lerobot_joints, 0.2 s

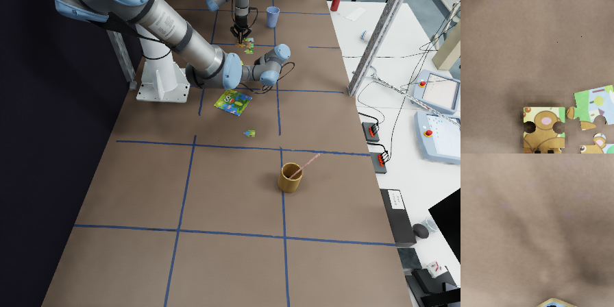R joints 34 -22 27 -38 150 114, 432 93 19, -53 40 -75, -60 -80 0, 0. L joints -36 -94 -102 -115 -115 211, 385 402 23, 0 0 -100, 100 -8 0, 10. Camera 408 -1134 1004, -3 57 -82, 100 5 0
{"right_j1.pos": 33.7, "right_j2.pos": -21.6, "right_j3.pos": 27.0, "right_j4.pos": -38.0, "right_j5.pos": 150.4, "right_j6.pos": 114.3, "right_grip.pos": 0, "left_j1.pos": -36.5, "left_j2.pos": -94.1, "left_j3.pos": -101.7, "left_j4.pos": -114.7, "left_j5.pos": -114.5, "left_j6.pos": 210.7, "left_grip.pos": 11}

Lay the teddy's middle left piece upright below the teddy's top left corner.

{"right_j1.pos": 33.7, "right_j2.pos": -21.9, "right_j3.pos": 27.0, "right_j4.pos": -38.3, "right_j5.pos": 150.3, "right_j6.pos": 114.2, "right_grip.pos": 0, "left_j1.pos": -37.0, "left_j2.pos": -92.6, "left_j3.pos": -101.6, "left_j4.pos": -116.2, "left_j5.pos": -114.9, "left_j6.pos": 207.0, "left_grip.pos": 0}
